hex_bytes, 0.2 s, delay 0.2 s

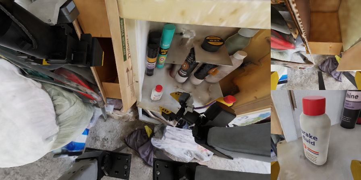R 133 399 156, -70 17 69, 70 -1 72, 85. L -158 152 182, 6 89 46, 99 -1 -11, 93. Camera 454, -5 87 49, 100 6 0

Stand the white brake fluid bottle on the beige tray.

8188398DC7C48097F7148800800800800800800000
